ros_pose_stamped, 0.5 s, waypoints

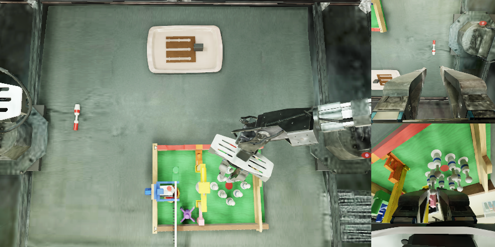R -111 -119 85, -44 23 -87, -48 -88 0, 11. L 0 295 338, 1 -1 -100, 0 100 -1, 20. Camera -116 -4 858, 18 -2 -98, 0 -100 2
right_pose: {position: {x: -0.1109, y: -0.1192, z: 0.0848}, orientation: {x: -0.937, y: 0.239, z: 0.248, w: 0.061}}
right_gripper: {position: 0.0107}
left_pose: {position: {x: 0.0002, y: 0.2949, z: 0.3379}, orientation: {x: -0.001, y: 1.000, z: -0.003, w: 0.003}}
left_gripper: {position: 0.0203}

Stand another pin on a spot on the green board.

right_pose: {position: {x: -0.1095, y: -0.1184, z: 0.0803}, orientation: {x: -0.936, y: 0.240, z: 0.249, w: 0.066}}
right_gripper: {position: 0.0000}
left_pose: {position: {x: 0.0001, y: 0.2950, z: 0.3379}, orientation: {x: -0.001, y: 1.000, z: -0.004, w: 0.003}}
left_gripper: {position: 0.0205}
